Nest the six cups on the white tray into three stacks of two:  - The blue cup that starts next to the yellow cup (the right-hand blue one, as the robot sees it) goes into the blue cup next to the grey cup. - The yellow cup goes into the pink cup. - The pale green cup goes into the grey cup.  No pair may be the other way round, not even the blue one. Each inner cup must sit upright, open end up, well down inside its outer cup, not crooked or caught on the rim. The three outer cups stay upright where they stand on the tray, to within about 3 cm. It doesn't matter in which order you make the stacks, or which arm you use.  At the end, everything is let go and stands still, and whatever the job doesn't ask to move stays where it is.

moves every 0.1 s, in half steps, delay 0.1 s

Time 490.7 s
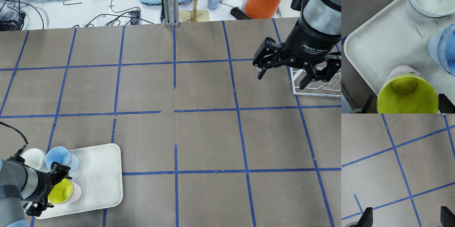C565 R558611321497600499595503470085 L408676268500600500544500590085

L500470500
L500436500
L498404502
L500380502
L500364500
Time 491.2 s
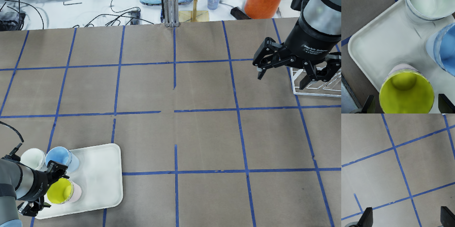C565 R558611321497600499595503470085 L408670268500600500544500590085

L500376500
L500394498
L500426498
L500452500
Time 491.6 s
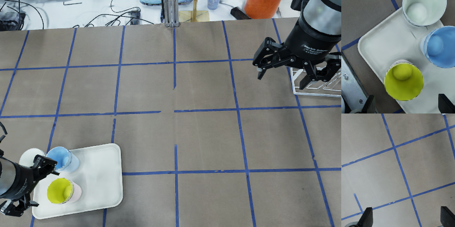C565 R558611321497600499595503470085 L407656268500600500544500590085

L500474500
L500486500
L500492500
L500494500
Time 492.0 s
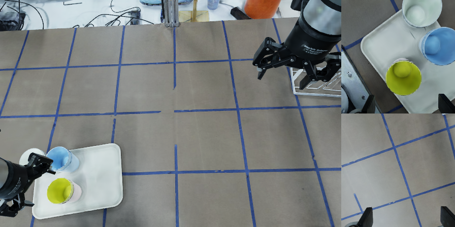C565 R558611321497600499595503470085 L408652268500600500544500590085

hold
hold
hold
hold
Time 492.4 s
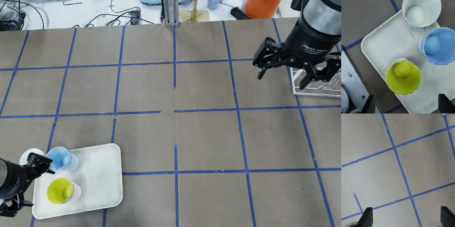C565 R558611321497600499595503470085 L408651268500600500544500590085

hold
hold
hold
hold
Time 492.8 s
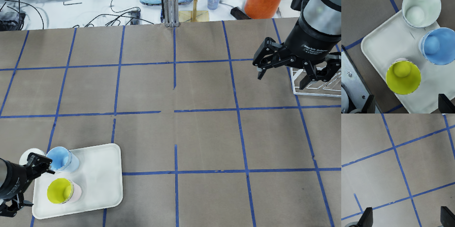C565 R558611321497600499595503470085 L408651268500600500544500590085

hold
hold
hold
hold
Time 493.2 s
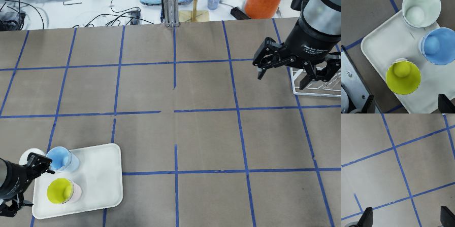C565 R558611321497600499595503470085 L407651268500600500544500590085

hold
hold
hold
hold
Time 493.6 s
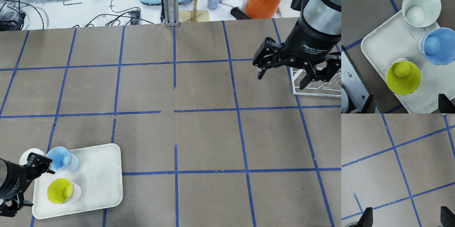C565 R558611321497600499595503470085 L408651268500600500544500590085

done
